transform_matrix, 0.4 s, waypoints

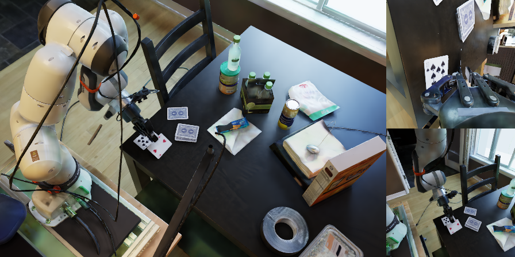R 333 -100 39, -3 -81 -59, 0 -59 81, 16. Camera -122 -636 1171, 44 33 -84, 60 -80 0
matrix: 1.000 0.001 -0.025 0.333 -0.020 -0.587 -0.809 -0.100 -0.016 0.810 -0.587 0.039; gripper: 0.016

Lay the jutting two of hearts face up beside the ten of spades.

matrix: 1.000 -0.010 -0.011 0.334 -0.015 -0.576 -0.818 -0.099 0.002 0.818 -0.576 0.026
